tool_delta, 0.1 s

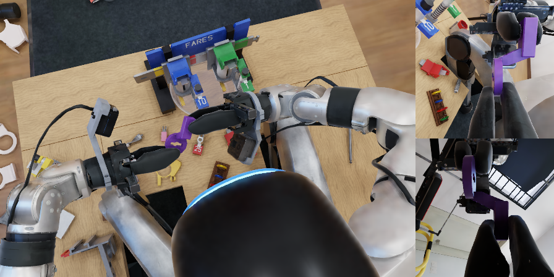R -22 476 135, -91 -28 -31, 41 -76 -51, 11. L -64 518 93, 91 28 31, 41 -76 -51, 7. Camera 942, 0 97 22, 100 0 0

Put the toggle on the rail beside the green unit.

R500500500500500500489 L500500500500500500493
